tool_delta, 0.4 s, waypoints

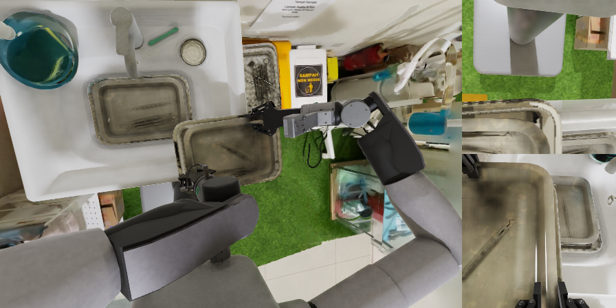R 196 634 -15, -80 60 -8, -12 -4 99, 18. L 35 599 -149, -15 99 -2, -98 -15 -13, 17. Camera 738, 22 96 -16, 98 -22 0

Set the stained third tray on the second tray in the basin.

R505500495501494501482 L499501497505502500483
